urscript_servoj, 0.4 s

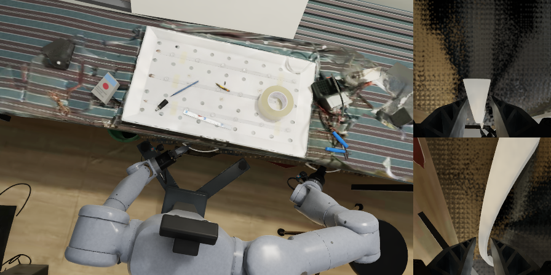R joints -22 -22 -55 -82 37 34 -37, 324 -585 -126, 58 -56 -59, 72 2 69, 13. L joints 103 -73 -68 -60 -79 24 -51, 311 38 -132, 65 -76 -2, 3 0 100, 22. Camera 147 26 1015, 19 -5 -98, 18 -98 8
servoj([-0.3788, -0.3811, -0.9571, -1.4339, 0.6387, 0.5909, -0.6418]) # right
rq_move(213) # right
servoj([1.7907, -1.2775, -1.1881, -1.0526, -1.3753, 0.4182, -0.8930]) # left
rq_move(185) # left

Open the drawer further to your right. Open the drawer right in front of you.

servoj([-0.3783, -0.3790, -0.9568, -1.4340, 0.6350, 0.5854, -0.6387]) # right
rq_move(255) # right
servoj([1.7910, -1.2772, -1.1875, -1.0516, -1.3736, 0.4154, -0.8885]) # left
rq_move(255) # left
